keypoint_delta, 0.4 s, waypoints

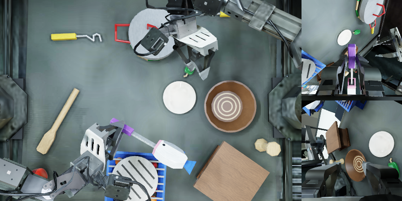R 118 661 92, 21 62 -76, -42 76 50, 44. L -66 643 -46, 58 66 47, 20 -68 71, 16. Camera 844, 1 100 3, 100 -1 0

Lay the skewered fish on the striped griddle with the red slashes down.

R506486472508587578480541584 L443566471545419498553408536
